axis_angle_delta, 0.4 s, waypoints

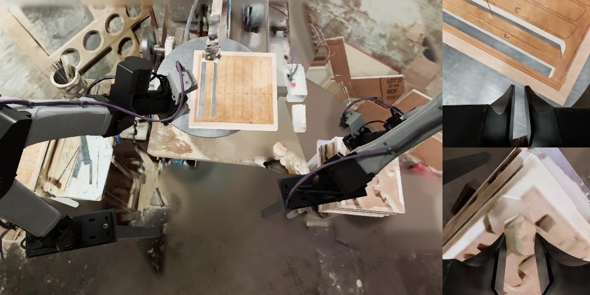R 110 -528 -208, 22 22 -95, 52 -85 -7, 33. L 271 -7 19, 23 -77 -59, -96 -27 -1, 12. Camera -65 -43 716, 29 -5 -96, -18 -98 0

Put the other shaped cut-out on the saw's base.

right position: 1.9 2.4 3.9; rotation: 0.51 0.33 -0.80 1.3; gripper: 0.0
left position: -0.3 0.3 0.0; rotation: 0.01 0.53 -0.85 0.3; gripper: 1.2
